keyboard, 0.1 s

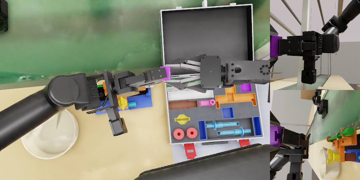R 93 631 140, -96 26 4, -3 6 -100, 34. L 70 636 139, 94 -26 21, 25 97 5, 34. Camera 904, 0 99 15, 100 0 0

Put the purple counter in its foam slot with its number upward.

R> r1 x34 L> z12
